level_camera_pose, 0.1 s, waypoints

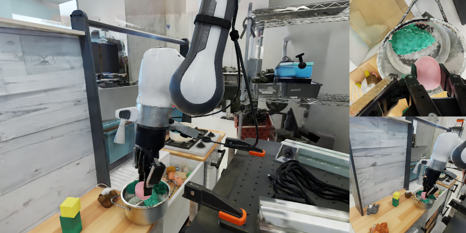R -75 305 445, -14 99 -8, 48 0 -88, 33. Camera 382, 0 25 97, 100 0 0
R481576361486599492548500412033

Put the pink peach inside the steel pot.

R478587361485598492548500412000
